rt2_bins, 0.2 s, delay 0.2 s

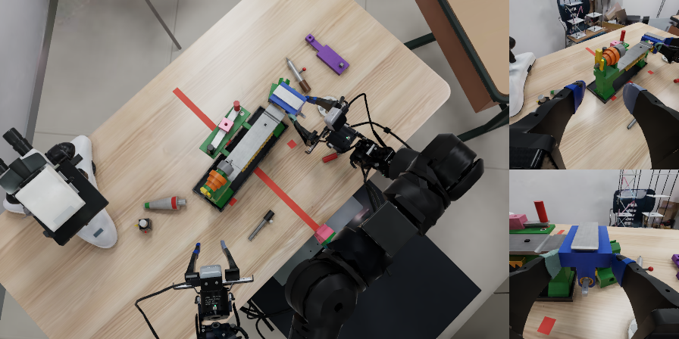R 328 -165 100, 99 16 -1, 16 -99 -1, 56. L 216 227 221, 77 -60 -22, -62 -78 -4, 44. Camera 67 239 1402, 17 -16 -97, -69 -72 0

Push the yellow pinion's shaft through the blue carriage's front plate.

0 128 128 128 128 128 128 140 127 128 127 130 131 128 143
